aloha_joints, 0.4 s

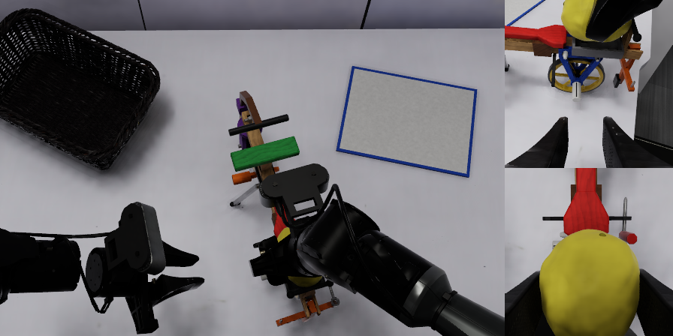R joints 53 94 -72 -8 62 35, 248 -46 170, 25 8 -96, 30 -95 -1, 59. L joints -5 78 -35 -69 59 114, 221 95 169, 16 -80 -58, -96 -26 9, 24. Camera 28 14 931, 40 0 -92, 1 -100 0
[-0.084, 1.358, -0.616, -1.196, 1.028, 1.983, 0.24, 0.919, 1.647, -1.261, -0.132, 1.080, 0.603, 0.60]

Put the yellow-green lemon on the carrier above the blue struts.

[-0.084, 1.358, -0.616, -1.196, 1.028, 1.983, 0.24, 0.911, 1.659, -1.264, -0.118, 1.071, 0.595, 0.18]
